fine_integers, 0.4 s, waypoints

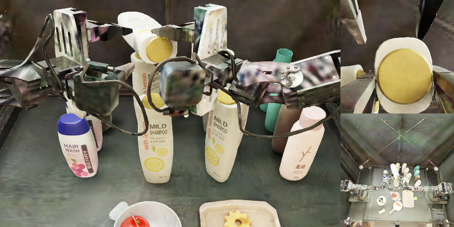R 149 16 316, 62 78 -10, 20 -4 98, 37. L 156 66 308, 68 -71 -17, 21 -4 98, 51. Camera -303 -12 577, 75 2 -66, 1 -100 -1
14932,1615,31627,8753,19265,18569,3728,15588,6564,30794,15947,7669,4675,5074

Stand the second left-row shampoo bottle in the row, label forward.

14782,1678,31629,8728,19276,18594,0,16723,4848,31067,15867,7749,4393,5202
